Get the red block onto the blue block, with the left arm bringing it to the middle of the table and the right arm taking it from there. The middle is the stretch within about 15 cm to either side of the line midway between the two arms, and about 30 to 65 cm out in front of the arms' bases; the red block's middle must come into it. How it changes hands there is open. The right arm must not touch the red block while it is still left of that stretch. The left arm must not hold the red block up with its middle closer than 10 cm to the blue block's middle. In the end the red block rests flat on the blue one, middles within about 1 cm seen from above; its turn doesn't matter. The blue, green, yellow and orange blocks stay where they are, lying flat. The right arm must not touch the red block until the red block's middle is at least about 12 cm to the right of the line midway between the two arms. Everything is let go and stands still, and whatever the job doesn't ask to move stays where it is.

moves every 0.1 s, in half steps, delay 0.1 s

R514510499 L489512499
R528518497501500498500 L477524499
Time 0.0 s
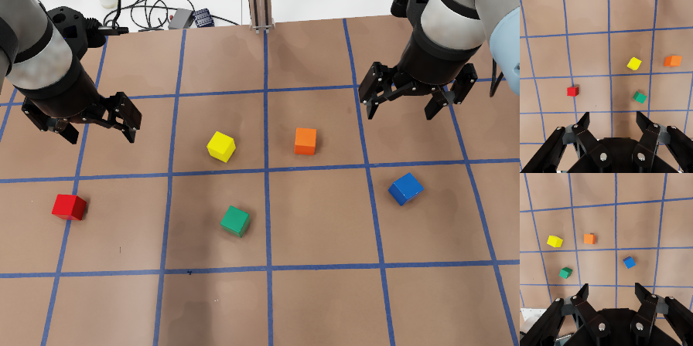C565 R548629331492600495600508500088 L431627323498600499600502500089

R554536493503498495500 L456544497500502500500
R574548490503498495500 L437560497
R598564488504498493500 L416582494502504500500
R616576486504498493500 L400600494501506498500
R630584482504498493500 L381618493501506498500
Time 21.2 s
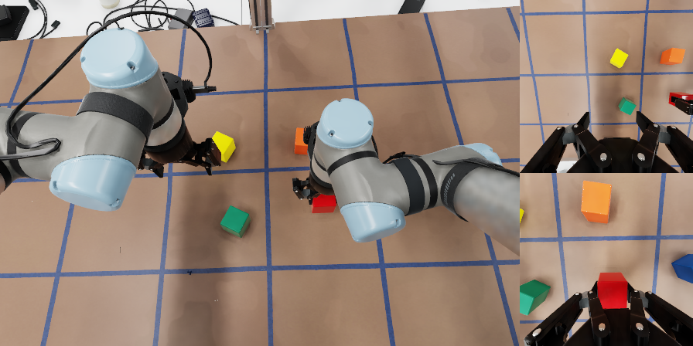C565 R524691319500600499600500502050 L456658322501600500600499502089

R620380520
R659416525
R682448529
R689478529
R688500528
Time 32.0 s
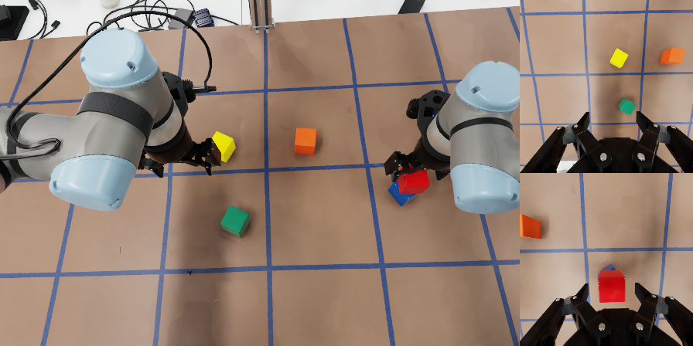C565 R572684327500600500600500502088 L456658322501600500600499502089

R500384500
R500378500
R500392498
R500410498
R500438498
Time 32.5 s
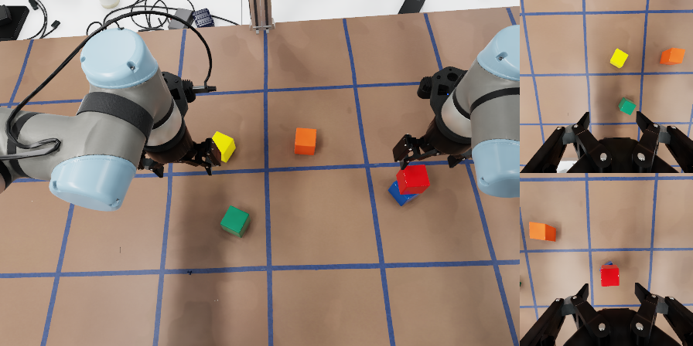C565 R572667328500600500600500502088 L456658322501600500600499502089

R500460498
R500478498
R500488498
R500494498
hold
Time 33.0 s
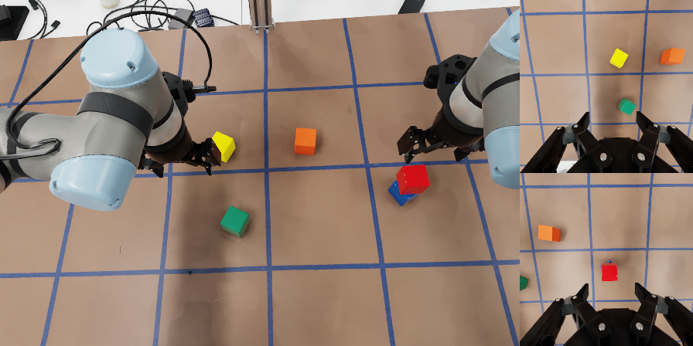C565 R572662328500600500600500502088 L456658322501600500600499502089

hold
hold
hold
hold
hold
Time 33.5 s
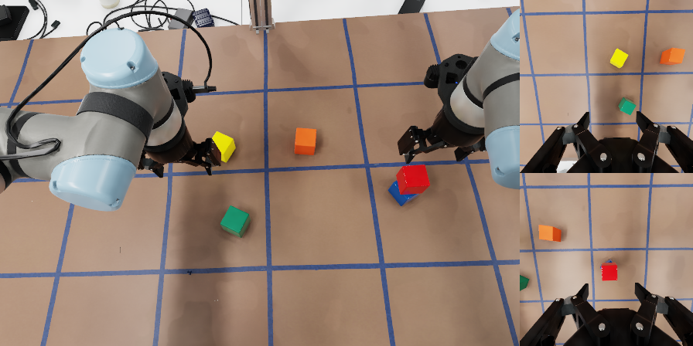C565 R572662327500600500600500502088 L456658322501600500600499502089

hold
hold
hold
hold
hold
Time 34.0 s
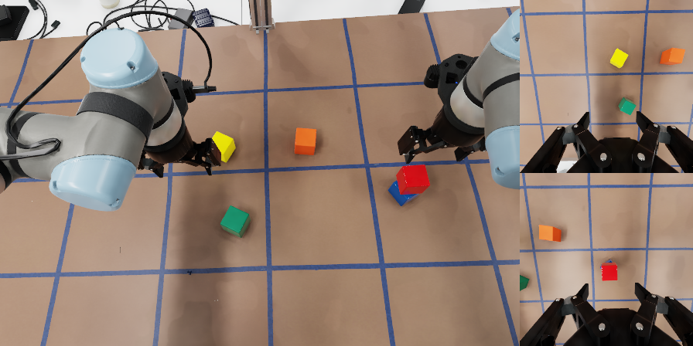C565 R572662327500600500600500502088 L456658322501600500600499502089

hold
hold
hold
hold
hold
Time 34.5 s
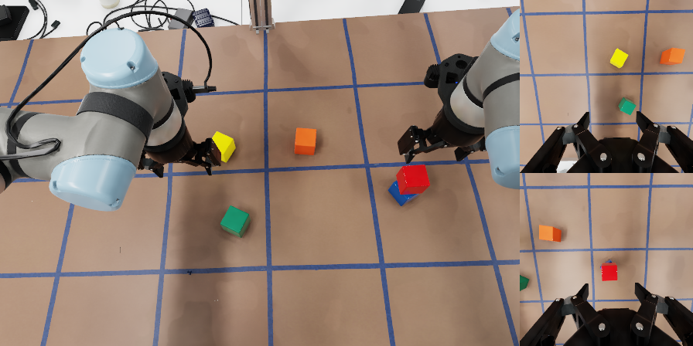C565 R572662327500600500600500502088 L456658322501600500600499502089

done
